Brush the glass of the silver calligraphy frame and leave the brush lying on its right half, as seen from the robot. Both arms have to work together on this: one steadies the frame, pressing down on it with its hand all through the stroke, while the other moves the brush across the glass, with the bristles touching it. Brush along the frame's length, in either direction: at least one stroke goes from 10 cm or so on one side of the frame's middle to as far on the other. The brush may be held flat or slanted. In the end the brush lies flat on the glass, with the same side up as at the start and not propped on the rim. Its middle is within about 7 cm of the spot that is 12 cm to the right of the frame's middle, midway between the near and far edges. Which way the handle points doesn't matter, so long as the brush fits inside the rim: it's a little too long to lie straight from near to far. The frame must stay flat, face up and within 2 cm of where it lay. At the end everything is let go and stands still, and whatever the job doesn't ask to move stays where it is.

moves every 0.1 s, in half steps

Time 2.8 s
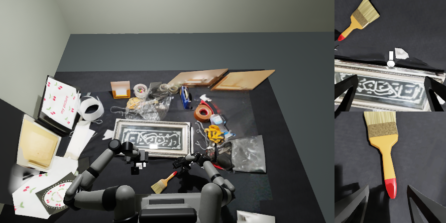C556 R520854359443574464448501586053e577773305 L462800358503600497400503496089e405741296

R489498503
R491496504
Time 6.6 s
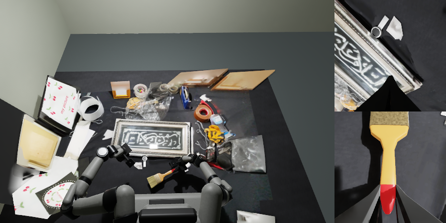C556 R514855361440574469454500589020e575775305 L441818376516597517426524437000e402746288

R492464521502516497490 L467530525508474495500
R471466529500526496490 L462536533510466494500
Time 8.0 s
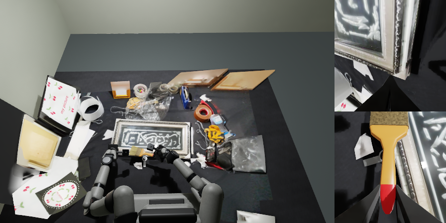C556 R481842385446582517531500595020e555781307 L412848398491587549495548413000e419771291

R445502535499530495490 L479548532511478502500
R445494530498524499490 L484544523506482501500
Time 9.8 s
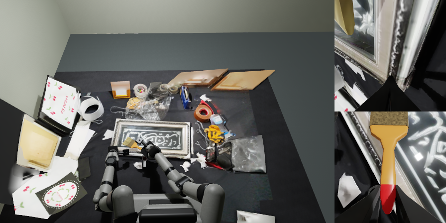C556 R463847397455585528555501584020e527774315 L408858401484583554505555417000e427775297

L505522480
L505522480
L505522480
L504522481
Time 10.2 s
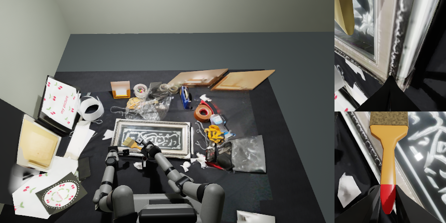C556 R463847397456585528555501584020e527774315 L408858401484583554505555417000e427775297

L504520481
L504520481
L504520481
L504520481
L503520483
L503520483
L503520483
L501520482
L501520482
L503520483
R496506502 L503520483
R492510505 L503520483
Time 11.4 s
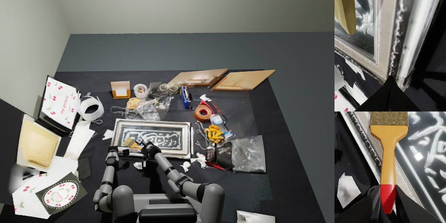C556 R463848397456585528555501583020e526773316 L408858401484583554505555417000e427775297

R490512508502502501490 L503520483
R485506514 L503520483
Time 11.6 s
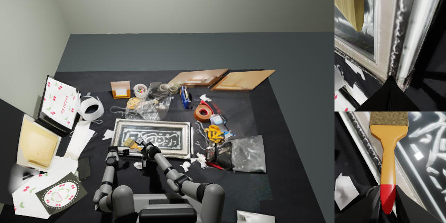C556 R462850397456585529556501583020e525771317 L408858401484583554505555417000e427775297

R483506513 L503520483
R485506510 L501520482
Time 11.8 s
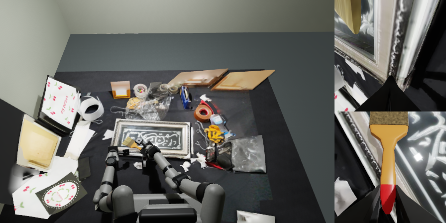C556 R461851399456585530556500583020e523769319 L408858401484583554505555417000e427775297

R505502503499500497490 L503520483
R525500496497500494490 L501520482
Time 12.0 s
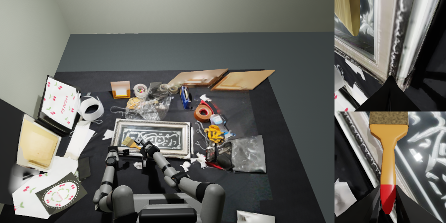C556 R461851399456585529556500583020e522767320 L408858401484583554505555417000e427775297

R549498496495502492490 L501520482
R577510495493504491490 L503520483
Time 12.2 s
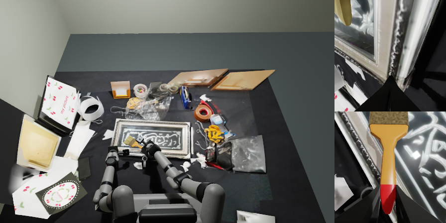C556 R464849400458586530556499583020e525769319 L408858401484583554505555417000e427775297

R571514491494504494490 L501520482
R568512491494504494490 L503520483
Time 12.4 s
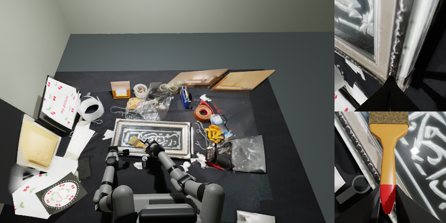C556 R471850400461587529558499582020e530773317 L408858401484583554505555417000e427775297

R570508488494504494490 L503520483
R571508491496504495490 L501520482
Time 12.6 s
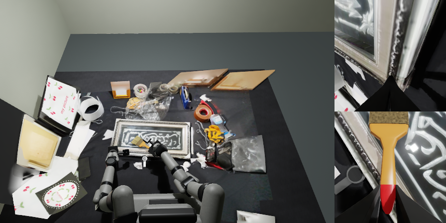C556 R479849399463588529559499580020e535775315 L408858401484583554505555417000e427775297

R573512490496504495490 L503520483
R575512487494504494490 L503520483
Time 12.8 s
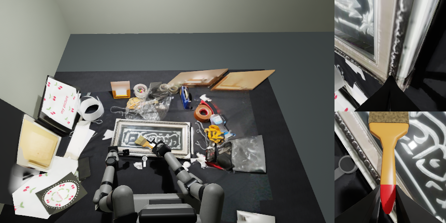C556 R485849399464589529561499580020e540777314 L408858401484583554505555417000e427775297

R572510489494504494490 L501520482
R573512487494504494490 L503520483
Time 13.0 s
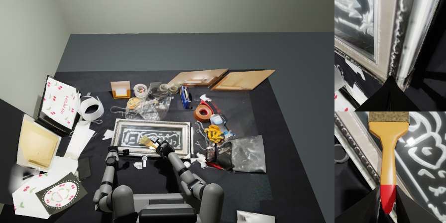C556 R492850399466590528562498579020e544778313 L408858401484583554505555417000e427775297

R575510487493504496490 L503520483
R573510487493504496490 L501520482
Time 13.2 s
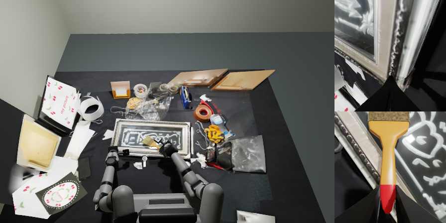C556 R497850398467590528562499578020e547779312 L408858401484583554505555417000e427775297

R574510488494504494490 L503520483
R580510491494506494490 L503520483
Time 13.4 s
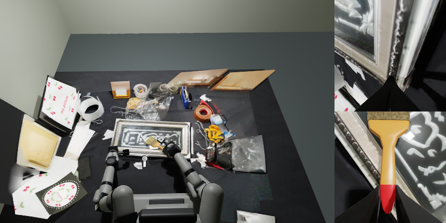C556 R502850397468591527563499578020e551779311 L408858401484583554505555417000e427775297

R579510493494506494490 L501520482
R580510491493506496490 L503520483
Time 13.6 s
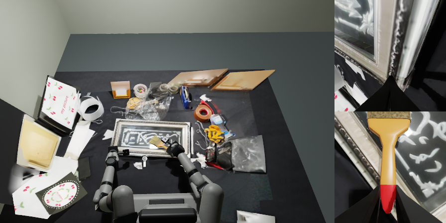C556 R511850397470592526564499577020e556779310 L408858401484583554505555417000e427775297

R581508490493506496490 L501520482
R579506493496506495490 L503520483
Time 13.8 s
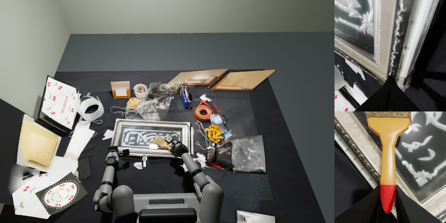C556 R518850397472593525566499575020e560779309 L408858401484583554505555417000e427775297

R575506491496504495490 L503520483
R576508489493504496490 L503520483
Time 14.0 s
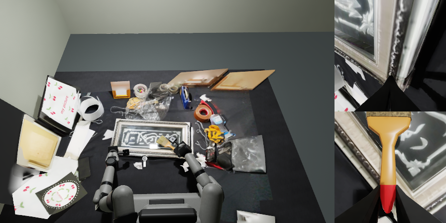C556 R525851396473593525566499575020e563779308 L408858401484583554505555417000e427775297

R574506493493506496490 L503520483
R570504495496506495490 L503520483
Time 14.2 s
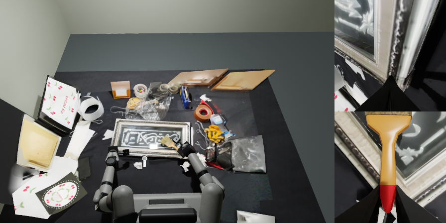C556 R531851396475594524568500574020e566778307 L408858401484583554505555417000e427775297

R564504494496504495490 L503520483
R543502502498502499490 L503520483
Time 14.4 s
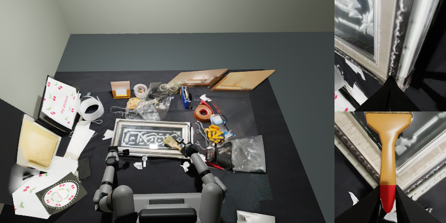C556 R537851395477595523569499573020e568778307 L408858401484583554505555417000e427775297

R517504510 L501520482
R478504529503500506490 L503520483
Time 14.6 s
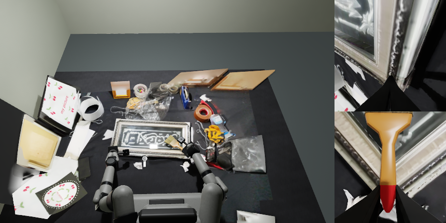C556 R538852396477595523569499573020e569777307 L408858401484583554505555417000e427775297

R457506545505500508490 L503520483
R461502535506498506490 L503520483
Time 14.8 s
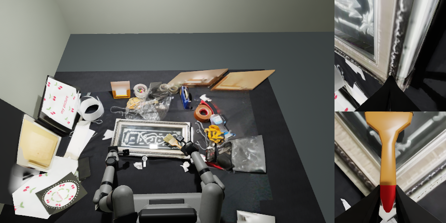C556 R535854400474594524569500573020e565777310 L408858401484583554505555417000e427775297

R457496537506498506490 L503520483
R461500542506498506490 L501520482
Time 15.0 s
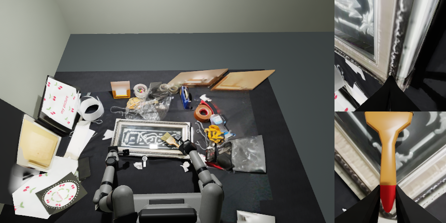C556 R532854402473593525568500573020e562776311 L408858401484583554505555417000e427775297

R462500545506498506490 L503520483
R460492537506498506490 L503520483
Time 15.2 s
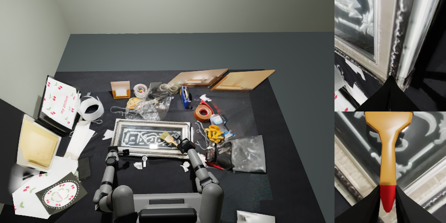C556 R529855405471592526568500574020e558775315 L408858401484583554505555417000e427775297

R471494529506498506490 L501520482
R479502524506498506490 L503520483
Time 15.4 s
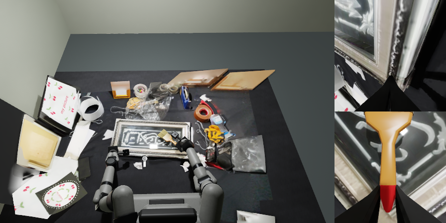C556 R526855409469591528567500574020e555773317 L408858401484583554505555417000e427775297

R483506520 L503520483
R483502518503500502490 L501520482
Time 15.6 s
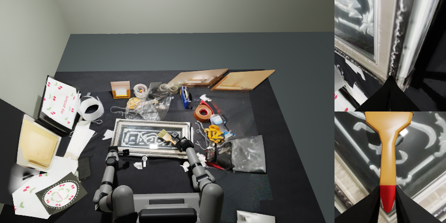C556 R525857410469591528567500574020e553772319 L408858401484583554505555417000e427775297

R483494518 L501520482
R487498513504498505490 L503520483
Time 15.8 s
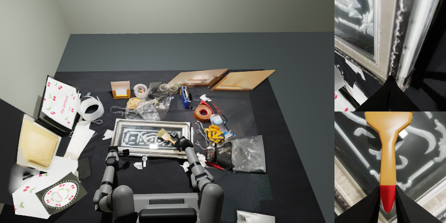C556 R524857411468590529567500574020e551772319 L408858401484583554505555417000e427775297

R492504509504498505490 L501520482
R497510505 L503518483
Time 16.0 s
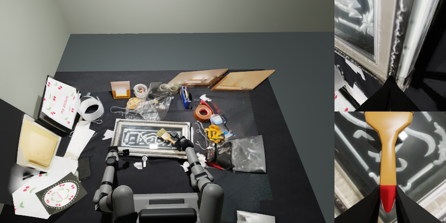C556 R523857412467589530567500575020e551771320 L408858401484583554505555417000e427775297

R494510506503498502490 L503520483
R492502509 L503520483
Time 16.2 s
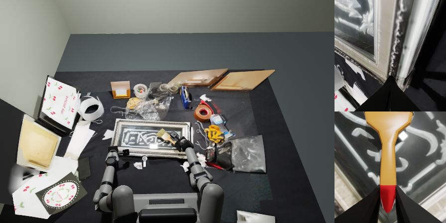C556 R523859412466589530566500575020e550770321 L408858401484583554505555417000e427775297

R494496506 L503520483
R497494505 L503520483
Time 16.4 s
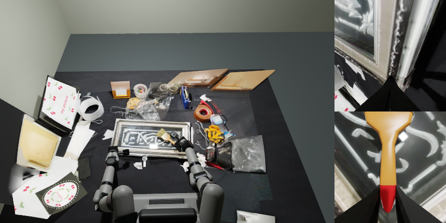C556 R523859412466589530566500575020e549770321 L408858401484583554505555417000e427775297

R498496503 L501520482
L503520483
L503520483
R496496502 L503520483
L503520483
L501520482
L503520483
L503518483
L503520483
L503520483
L503520483
R500500500499500502537 L500514488
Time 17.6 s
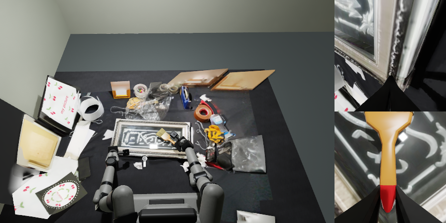C556 R523859412466589531566500575021e549770321 L408858401484583554505555417000e427775297

R500500500500500500537 L499506495
R500502500500500500532 L497498501
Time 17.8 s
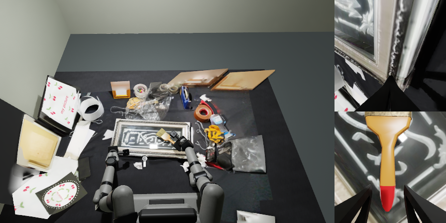C556 R523858413465589531566499575049e549770321 L408858401484583553505555417000e427775297

R503506495497500501511 L493488508
R502494497 L493466508
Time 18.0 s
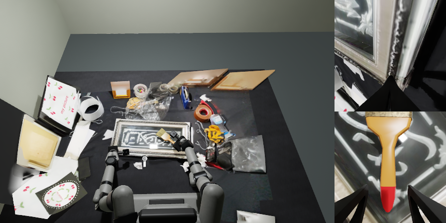C556 R522858413465589531566500575055e549770321 L409858400485585551506553415000e427775297

R504482498 L495446509
R504458493 L501420503
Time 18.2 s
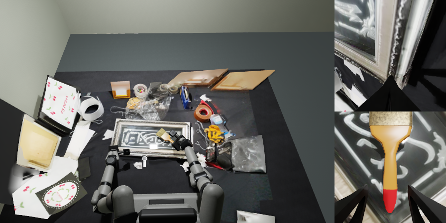C556 R520854413464588531566500575055e551771320 L410854399486585550506551414000e424775294

R516446484 L495404497505498503500
R529436471 L495410488505500503500
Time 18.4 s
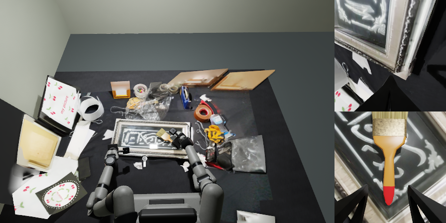C556 R521846413464588532566499575055e556773317 L411846398485585551506552415000e420773289

R533432459 L496422484
R529446463 L493438489
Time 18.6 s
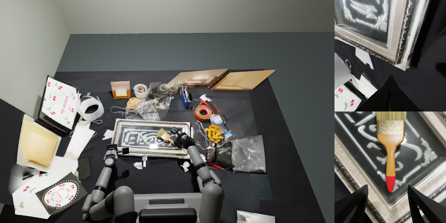C556 R524838410464588532566499575055e562774314 L411841395485585550506552415000e416772285

R523464472 L494448499
R512492479 L496464507
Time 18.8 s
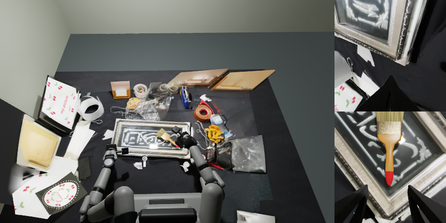C556 R526834409465588533566499575055e565774312 L411838394485585550506551414000e415771283

R505508484 L497474512
R499508490 L498478515
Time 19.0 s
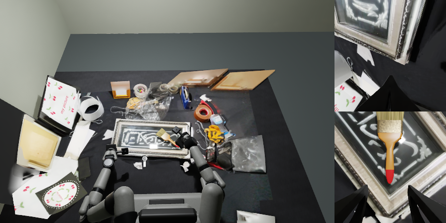C556 R526834408465588532566499575055e566774312 L411838394485585550506551414000e414771283

R501510491 L497476517
R501508491 L497476517
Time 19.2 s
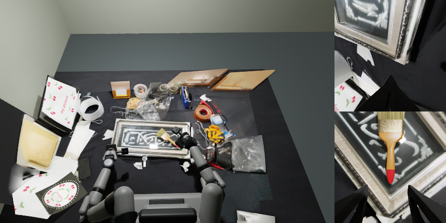C556 R526834408465588532566499575055e566774312 L411838394485585550506551414000e414771283

R501506494 L497476517
R500504496 L499480513
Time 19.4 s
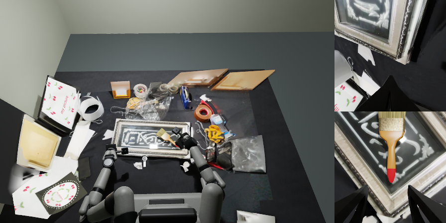C556 R526835407465588531566500575055e566774312 L411838394485585550506552415000e414771283

L498486511
L498490508
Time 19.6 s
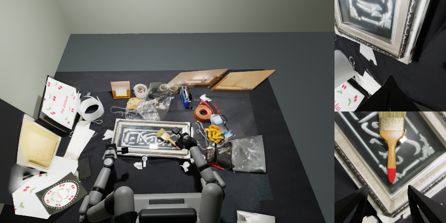C556 R526835407465588531566500575055e566775312 L411837395485585551506552415000e414770283

L498494503
hold
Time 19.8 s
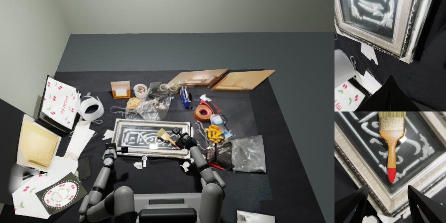C556 R526835407465588531566500575055e566775312 L410836395485584552506553415000e414770283

hold
hold
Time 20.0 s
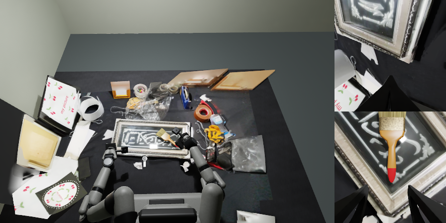C556 R526835407465588531566500575055e566775312 L410836395485584552506553415000e414770283

hold
hold
